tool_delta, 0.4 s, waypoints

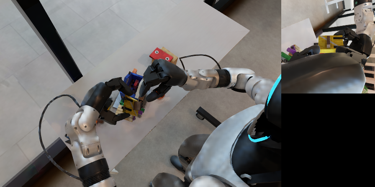R 14 473 207, -70 42 -58, -45 -89 -9, 33, tips -21 67 130, -23 107 124, -51 43 53. L -35 470 181, 83 55 0, 10 -15 98, 48, tips 21 51 128, 19 103 126, 47 33 51. Camera 719, 0 91 41, 100 0 0

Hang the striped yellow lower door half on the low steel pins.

R503500530502496500497t500500500i500500500 L500500500500500500476t500500500i500500500
